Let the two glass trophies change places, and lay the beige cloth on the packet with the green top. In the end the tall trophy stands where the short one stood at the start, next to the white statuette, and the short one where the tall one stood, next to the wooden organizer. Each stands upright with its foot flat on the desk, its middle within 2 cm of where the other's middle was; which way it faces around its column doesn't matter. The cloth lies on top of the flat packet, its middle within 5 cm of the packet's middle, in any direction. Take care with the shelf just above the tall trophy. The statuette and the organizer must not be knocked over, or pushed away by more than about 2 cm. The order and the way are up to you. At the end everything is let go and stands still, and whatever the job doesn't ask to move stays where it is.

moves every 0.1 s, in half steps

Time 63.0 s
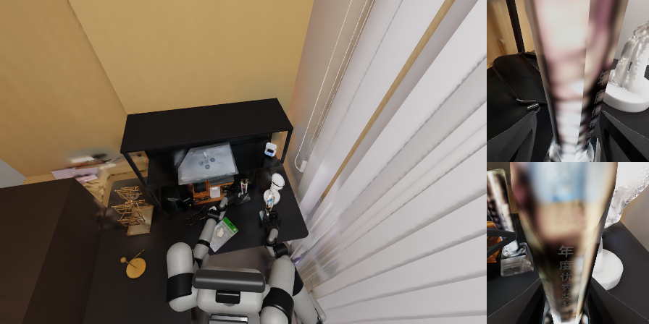C551 R539769383489514598599501511035e569751256 L507778419578514561562501421056e447756303

hold
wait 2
R489502519500504500490 L487498487
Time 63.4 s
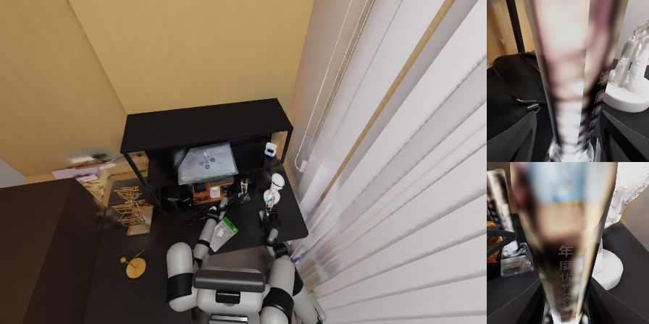C551 R539769384489514598599500511035e569752257 L507777419578514561562501421056e446756303

R478502537500508500490 L473498478
R467500556500512502490e429544548 L452504465
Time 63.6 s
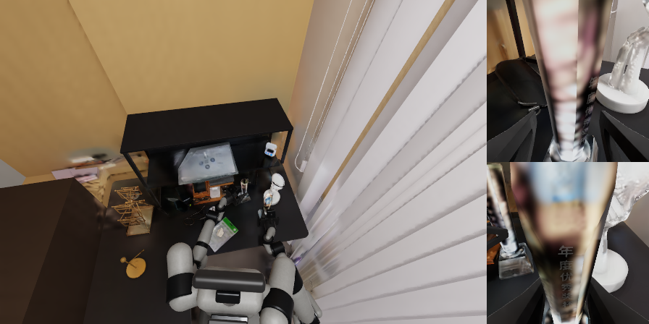C551 R536771388492515599600500508035e565755260 L505775417578512561561501421056e444757300

R468494566502516502490e411546553 L439514456
R471494556500514502490 L448514463
